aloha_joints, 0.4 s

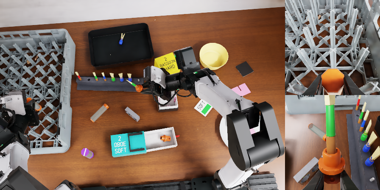R joints 15 103 63 -20 -55 -53, 344 -12 136, 7 87 -49, 100 -8 0, 19. L joints 40 81 33 8 33 25, 333 400 123, 85 -1 -52, -2 -100 0, 21. Camera 21 11 915, 36 -2 -93, -8 -100 -1
[0.705, 1.405, 0.575, 0.148, 0.578, 0.437, 0.23, 0.265, 1.795, 1.103, -0.343, -0.953, -0.930, 0.20]

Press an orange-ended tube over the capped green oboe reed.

[0.704, 1.312, 0.675, -0.005, 0.578, 0.411, 0.00, 0.265, 1.792, 1.102, -0.343, -0.951, -0.931, 0.16]
